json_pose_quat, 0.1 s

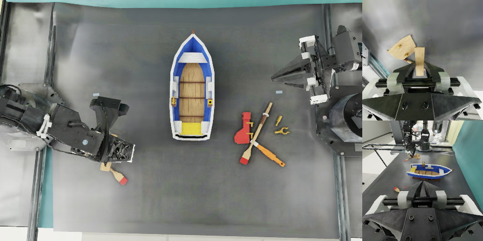R 72 -212 175, -13 93 -34, 99 14 2, 2. L -101 221 41, -2 12 -99, -14 -98 -11, 25. Camera -149 -8 816, 18 3 -98, 2 -100 -3
{"right": {"position": [0.072, -0.212, 0.175], "rotation": [0.429, -0.534, -0.621, -0.381], "gripper": 0.002}, "left": {"position": [-0.101, 0.221, 0.041], "rotation": [0.058, -0.996, 0.070, 0.012], "gripper": 0.025}}

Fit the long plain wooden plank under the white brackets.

{"right": {"rotation": [0.429, -0.533, -0.621, -0.382], "gripper": 0.003}, "left": {"position": [-0.102, 0.215, 0.047], "rotation": [0.047, -0.997, 0.067, 0.013], "gripper": 0.000}}
